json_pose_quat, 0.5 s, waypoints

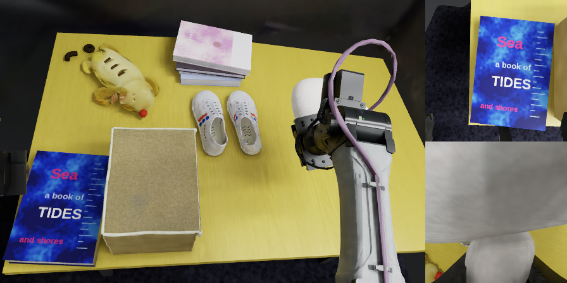R 346 -301 275, 42 -12 -90, -90 -22 -39, 31. L 271 278 306, 47 1 -88, 3 -100 1, 90. Camera 1 2 853, 51 -15 -84, -8 -99 14
{"right": {"position": [0.346, -0.301, 0.275], "rotation": [0.087, -0.753, 0.618, -0.206], "gripper": 0.031}, "left": {"position": [0.271, 0.278, 0.306], "rotation": [0.001, -0.970, -0.014, -0.244], "gripper": 0.090}}

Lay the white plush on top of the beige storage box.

{"right": {"position": [0.266, -0.180, 0.278], "rotation": [0.124, -0.912, 0.366, -0.135], "gripper": 0.000}}
